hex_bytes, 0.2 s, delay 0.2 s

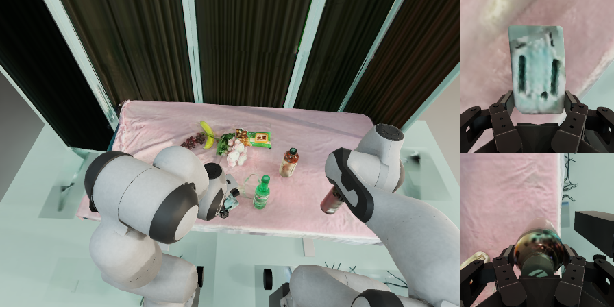R 416 833 423, 0 100 0, -11 0 -99, 58. L -25 1045 440, 6 100 3, 54 -1 -84, 62. Camera 1098, 2 82 57, 100 -2 0

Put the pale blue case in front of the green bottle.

800800800800800800C7689C91E8037ED7F992CBE6
